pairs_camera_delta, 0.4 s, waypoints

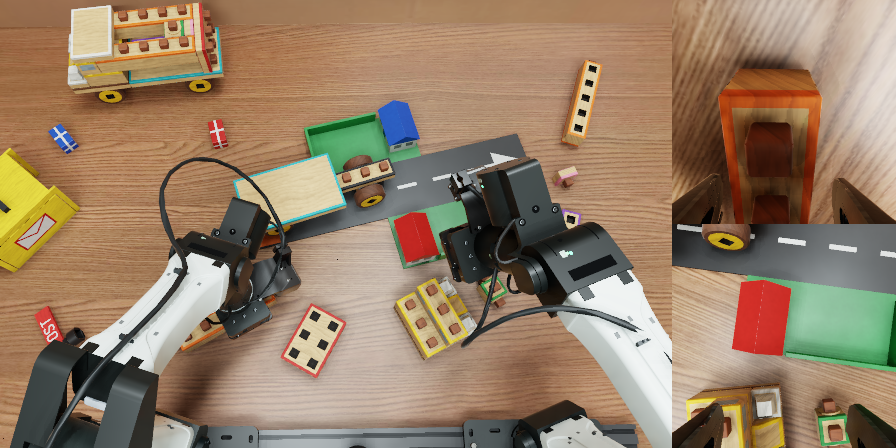R 179 21 768, -17 -6 98, 93 -35 14, 61. L -145 131 877, -1 36 93, 50 81 -30, 55. Camera 899, 0 -34 -94

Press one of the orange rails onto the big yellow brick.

R: position x=+0 y=+0 z=+0 grip=-1 | L: position x=+1 y=+1 z=+9 rotation rx=+0.4 ry=+0.2 rz=-0.1 grip=+1
